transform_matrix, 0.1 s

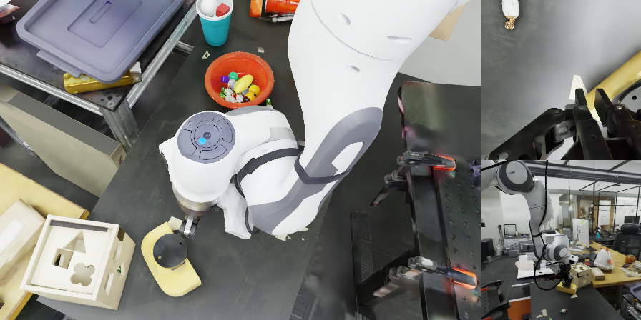R 601 -10 108, 14 -4 -99, 20 98 -1, 16. Camera 503 243 868, 2 -45 -89, -100 -7 1
matrix: -0.969 0.203 0.138 0.601 0.199 0.979 -0.041 -0.010 -0.143 -0.012 -0.990 0.108; gripper: 0.016

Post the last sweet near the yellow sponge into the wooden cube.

matrix: -0.973 0.211 0.093 0.569 0.210 0.978 -0.014 -0.036 -0.094 0.005 -0.996 0.100; gripper: 0.017
